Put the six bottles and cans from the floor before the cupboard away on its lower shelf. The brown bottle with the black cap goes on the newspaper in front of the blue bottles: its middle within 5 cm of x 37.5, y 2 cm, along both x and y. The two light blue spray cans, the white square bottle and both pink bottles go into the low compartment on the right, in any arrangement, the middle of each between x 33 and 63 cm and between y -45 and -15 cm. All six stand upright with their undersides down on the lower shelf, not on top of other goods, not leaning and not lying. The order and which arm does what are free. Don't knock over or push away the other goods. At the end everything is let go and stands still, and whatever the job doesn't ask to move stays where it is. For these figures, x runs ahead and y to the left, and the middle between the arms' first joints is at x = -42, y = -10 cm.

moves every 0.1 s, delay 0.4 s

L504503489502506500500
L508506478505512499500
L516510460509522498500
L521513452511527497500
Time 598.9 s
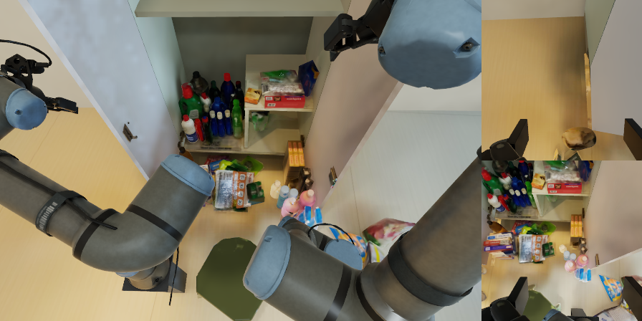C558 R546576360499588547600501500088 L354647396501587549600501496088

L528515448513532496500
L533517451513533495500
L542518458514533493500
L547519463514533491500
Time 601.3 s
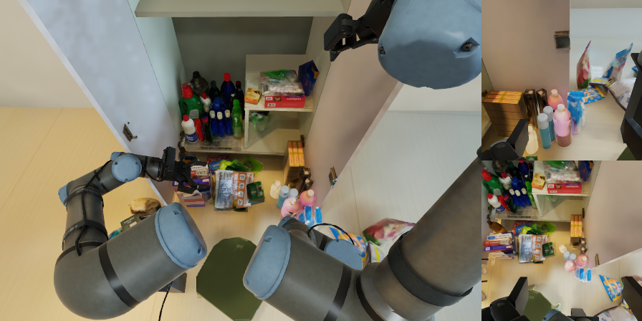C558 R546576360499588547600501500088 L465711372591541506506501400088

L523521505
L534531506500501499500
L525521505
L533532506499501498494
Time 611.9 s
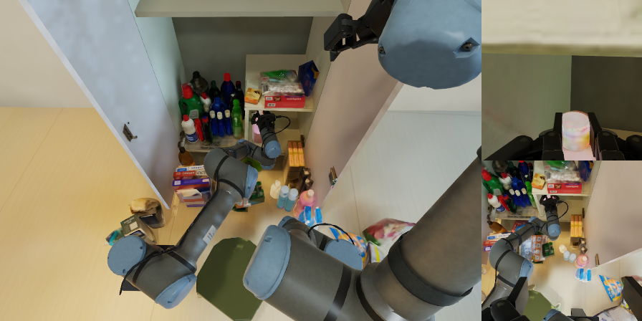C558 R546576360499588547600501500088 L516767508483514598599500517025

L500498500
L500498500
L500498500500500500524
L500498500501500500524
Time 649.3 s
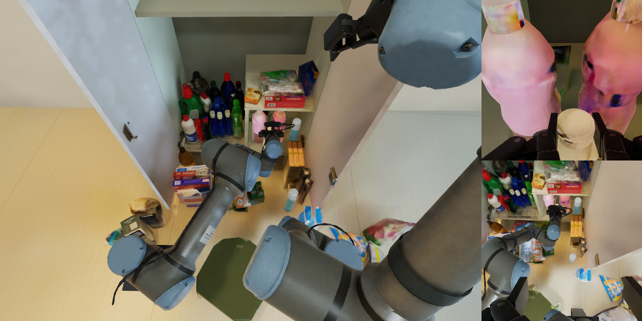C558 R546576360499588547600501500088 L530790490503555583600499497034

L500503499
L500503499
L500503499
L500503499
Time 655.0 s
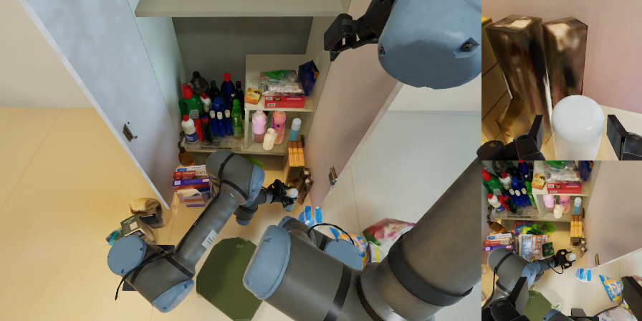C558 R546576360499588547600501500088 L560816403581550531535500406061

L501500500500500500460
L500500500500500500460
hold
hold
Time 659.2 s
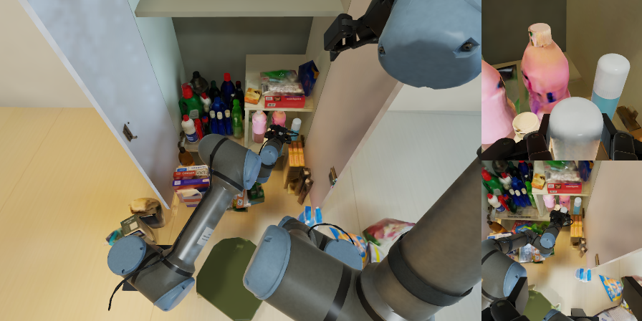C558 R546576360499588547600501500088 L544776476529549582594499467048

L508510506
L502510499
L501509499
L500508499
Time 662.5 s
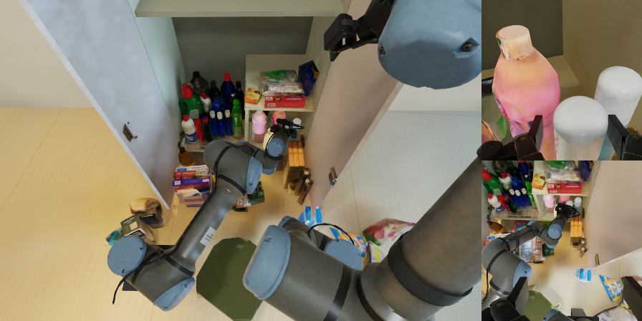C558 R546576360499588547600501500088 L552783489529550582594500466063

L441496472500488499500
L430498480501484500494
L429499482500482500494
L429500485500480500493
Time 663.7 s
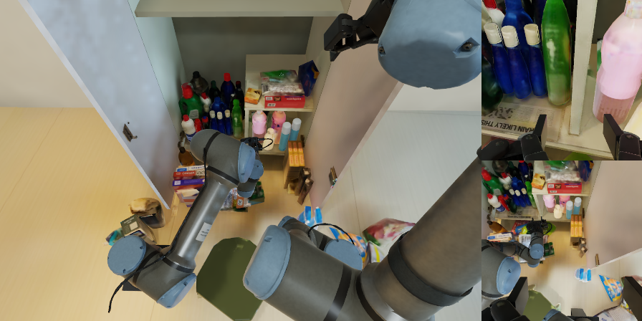C558 R546576360499588547600501500088 L493783464485550585599500517055

L426506495501468499500
L426507496500468500500
L427506496500468500500
L429506496500469500500
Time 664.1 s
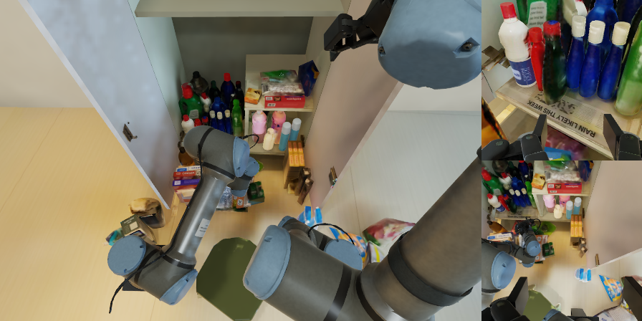C558 R546576360499588547600501500088 L466786462456550575586500550055

L431505496501470499500
L443504497501475499500
L454502498501480500500
L476500499501489500500
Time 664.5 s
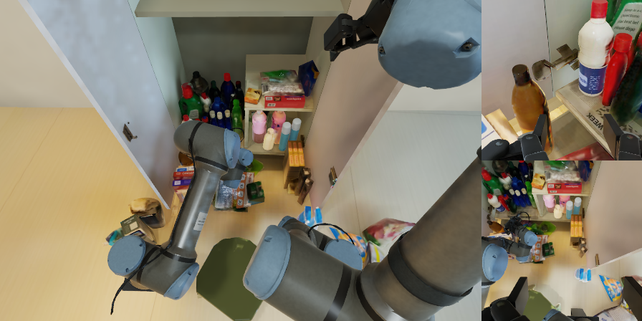C558 R546576360499588547600501500088 L437790460428550548556501583055

L489499500501496500500
L500498501
hold
hold
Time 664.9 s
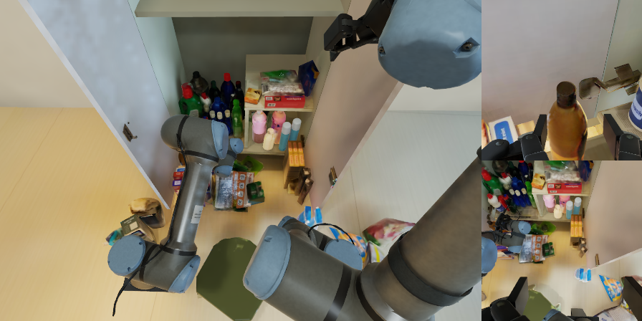C558 R546576360499588547600501500088 L419792459418550527532500595055

hold
hold
hold
L490507502
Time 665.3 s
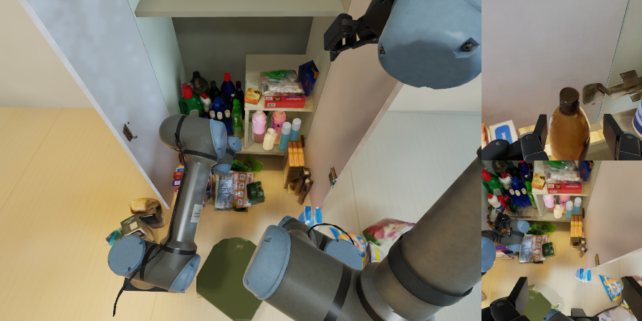C558 R546576360499588547600501500088 L419791459418550528532499595055

L480515505
L472522508
L471523508
L474517508
L476511506
L485504505
L490502502
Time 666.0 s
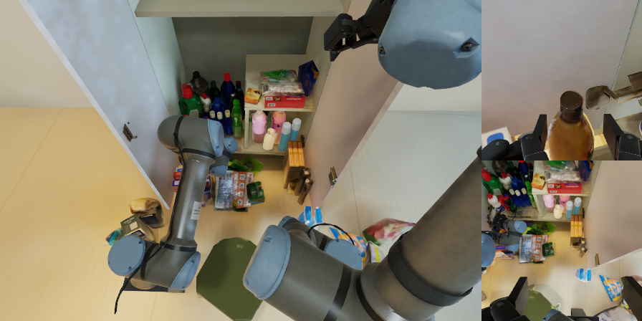C558 R546576360499588547600501500088 L411797462418550528532499595055

L497501501499500500460
L498501500499500500460
L500502500499500500460
L500500501500500500461
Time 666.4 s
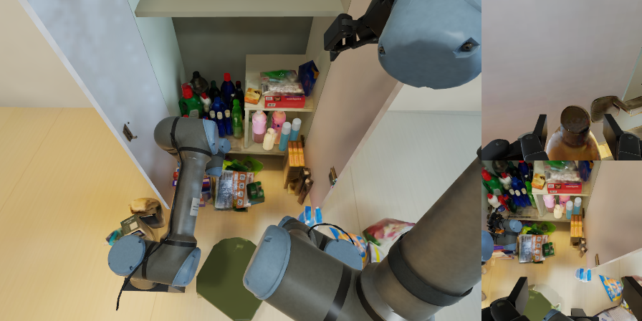C558 R546576360499588547600501500088 L404799464418550528532499595055

L500500501500500500471
L500500500501500500471
L500500500501500500471
hold
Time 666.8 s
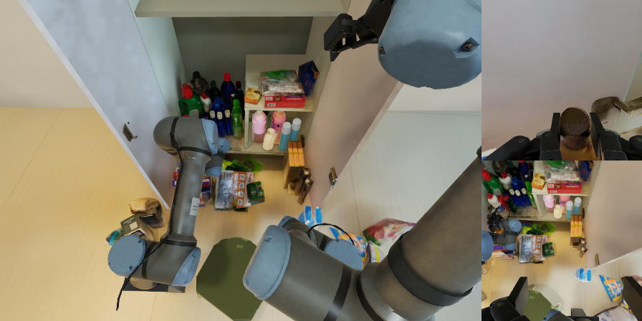C558 R546576360499588547600501500088 L404800464418550528532500595029

hold
hold
hold
hold
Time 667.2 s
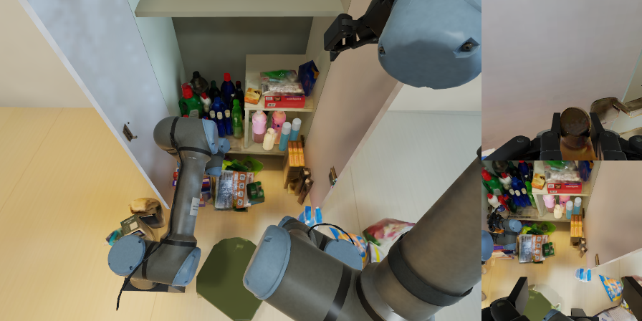C558 R546576360499588547600501500088 L404800464418550528532499595029

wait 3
L501488501
L502475501
L507459502500502500490
L511451504500504500490
L515448505500505500490
L515447505500505500490
L521448506500510500490
L526447507500515500490
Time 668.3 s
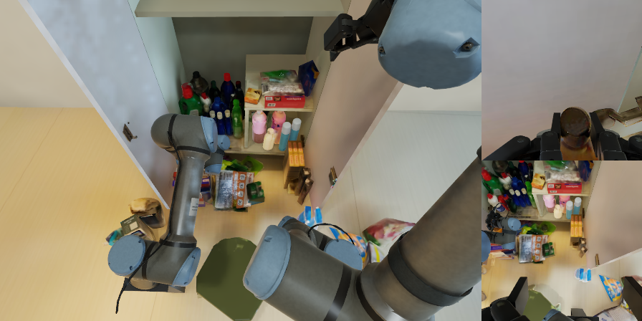C558 R546576360499588547600501500088 L406789464419550529534500594029

L536456509501523500490
L541465510501527500490
L548477511500531500490
L551481513500530500490
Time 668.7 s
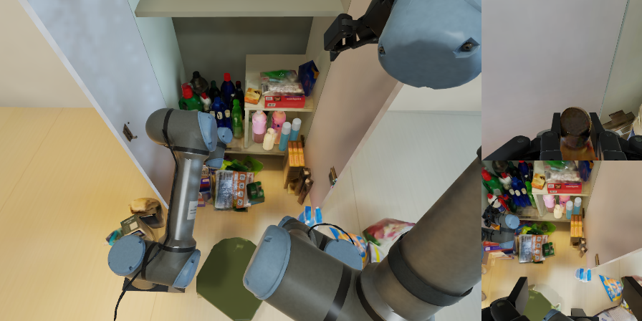C558 R546576360499588547600501500088 L411773465421550536542500591029

L556489514500530500490
L559494515501529500490
L551500513500524500490
L542504510500518500490
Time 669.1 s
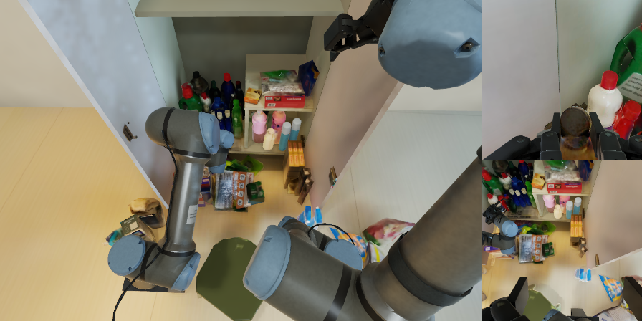C558 R546576360499588547600501500088 L428761469441550563573500568029

L523503506500509500490
L511500503501504500490
hold
hold
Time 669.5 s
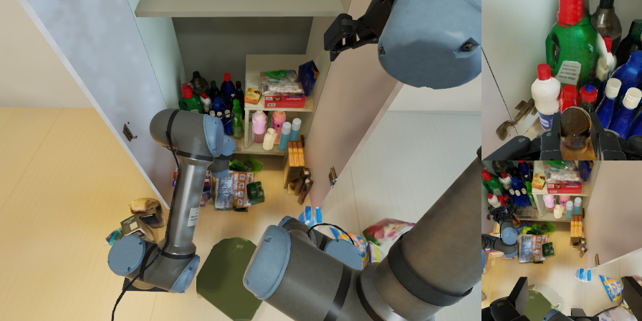C558 R546576360499588547600501500088 L447760473463550578590500543028

hold
hold
L507501511
L512503522
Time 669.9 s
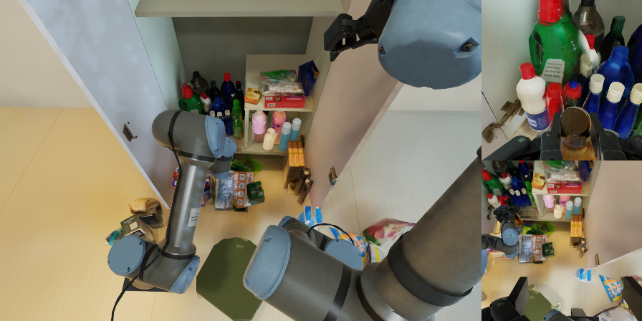C558 R546576360499588547600501500088 L449760474465550580592500540028

L519505534
L521506537
L520506539
L517506538
L511505532
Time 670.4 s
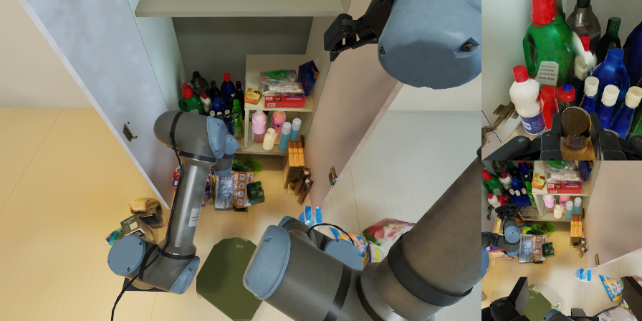C558 R546576360499588547600501500088 L453761480465549580592500540028

L509505527
L504505514
L502505507
L500505500
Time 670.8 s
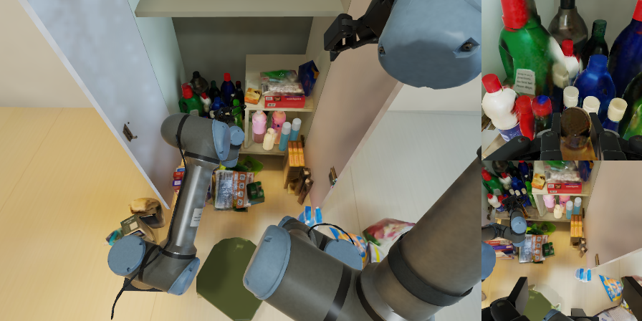C558 R546576360499588547600501500088 L459763492465549580592500540028

L500505500
L500503500
hold
hold
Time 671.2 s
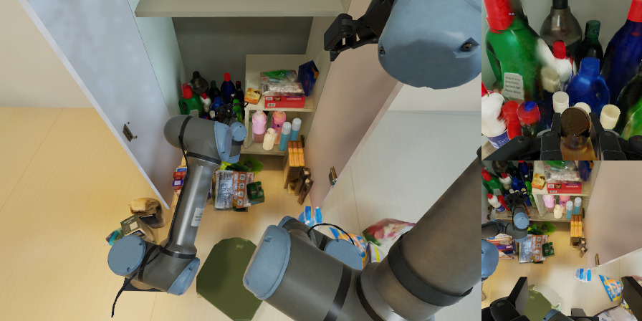C558 R546576360499588547600501500088 L461765497465550580592500540028

hold
hold
L500501500
L500502500
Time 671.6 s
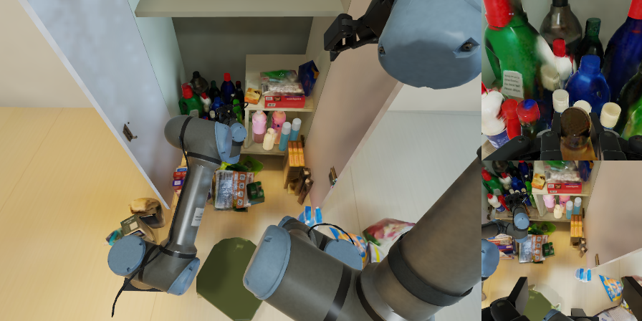C558 R546576360499588547600501500088 L461766497465550580592500540028

L500503500
L500504500
L500500500
hold
L500499500
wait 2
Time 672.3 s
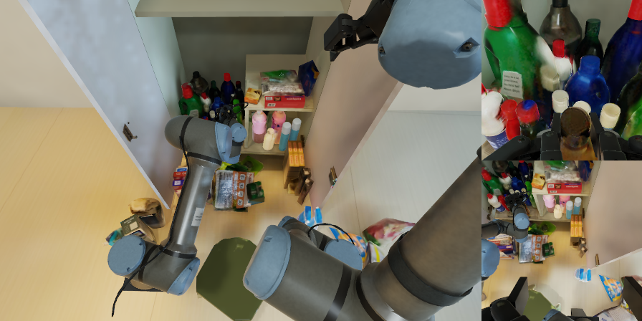C558 R546576360499588547600501500088 L461766498465549580592499540028

L500500499500500500520
L500500499500500500520
L500500500500500500520
L500499500500500500513
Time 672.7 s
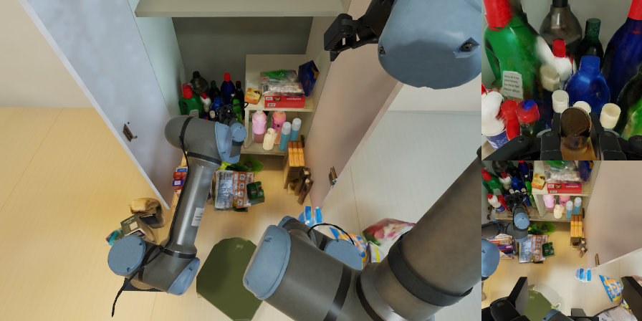C558 R546576360499588547600501500088 L461766498465549580592500540028

hold
hold
hold
hold
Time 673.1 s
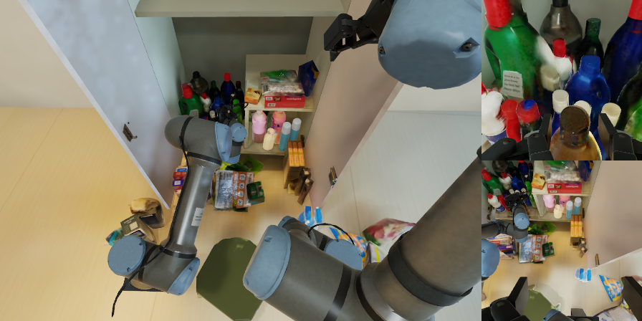C558 R546576360499588547600501500088 L461766498465549580592500540048

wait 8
L504498491
L509496481
L514491469500500500504
L517487465
L518482462500500500515
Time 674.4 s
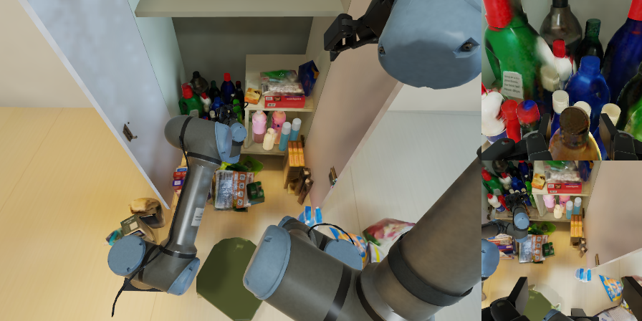C558 R546576360499588547600501500088 L461766497465549580592500540048

L518480463500500500511
L515481468500500500517
L513483473501500500507
L507490485500500501506
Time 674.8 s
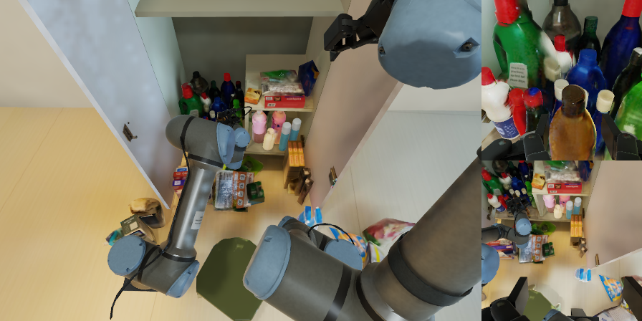C558 R546576360499588547600501500088 L466762485465550580592500540053

L503496494
hold
hold
hold
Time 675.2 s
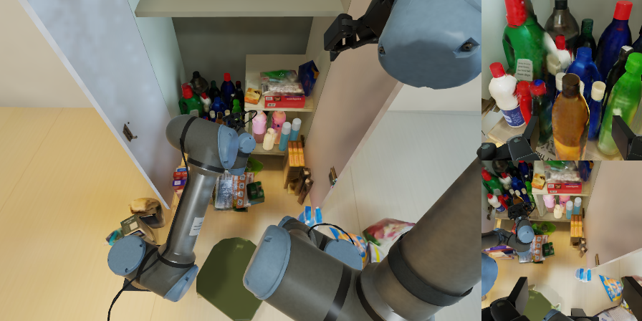C558 R546576360499588547600501500088 L471756475465549580592500540070

hold
hold
hold
hold
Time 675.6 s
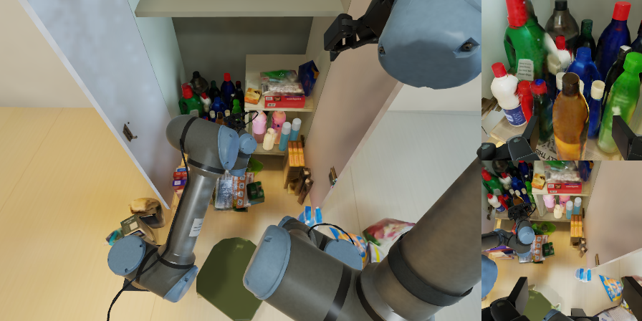C558 R546576360499588547600501500088 L470756475465549580592500540070

hold
hold
hold
hold
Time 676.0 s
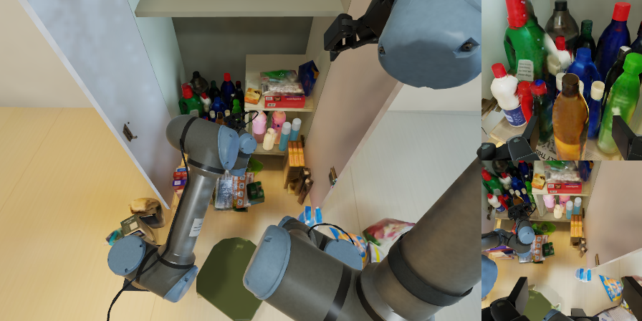C558 R546576360499588547600501500088 L470756475465549580592500540070

hold
hold
hold
hold
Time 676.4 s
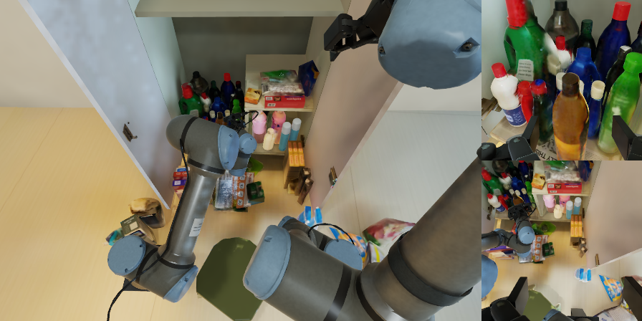C558 R546576360499588547600501500088 L470756475465549580592501540070

done
